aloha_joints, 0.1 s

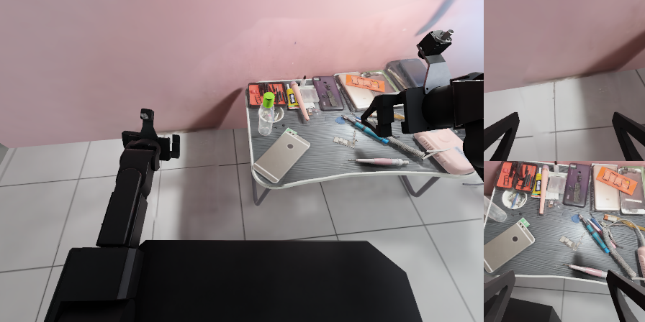R joints -19 43 22 -129 -36 -31 88, 497 -252 192, 56 11 -82, 19 -98 0, 99. L joints 5 -10 0 85 0 1 -35, 602 285 -20, 82 12 -56, 3 -98 -17, 100. Torso joints 340. Base. Camera 218 25 503, 50 1 -87, 0 -100 -1
[0.093, -0.170, -0.003, 1.489, -0.003, 0.015, -0.619, 1.00, -0.332, 0.753, 0.387, -2.245, -0.636, -0.542, 1.544, 0.99, 0.340, 0.000, 0.000, 0.000]

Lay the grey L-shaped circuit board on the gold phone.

[0.093, -0.170, -0.003, 1.489, -0.003, 0.015, -0.619, 0.99, -0.345, 0.775, 0.423, -2.238, -0.711, -0.529, 1.498, 0.91, 0.340, 0.000, 0.000, 0.000]
